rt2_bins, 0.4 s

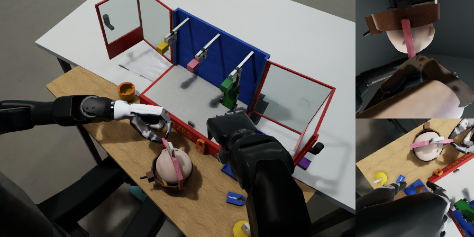R 435 -194 229, -14 10 -99, 51 86 1, 39, tips -22 102 165, -25 161 181, -27 98 112, -47 103 114, -63 103 107. L 410 -59 134, -39 -90 18, 92 -37 15, 7, tips 48 115 156, 48 149 159, 42 111 102, 62 113 95, 78 117 89. Camera 156 -340 821, 40 37 -84, 68 -74 0

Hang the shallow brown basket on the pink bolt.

0 128 128 128 128 128 128 98 128 128 128 128 128 128 128 128 128 128 128 128 128 128 128 141 160 146 127 127 165 255 128 128 128 128 128 128 128 128 128 128 128 128 128 128 128
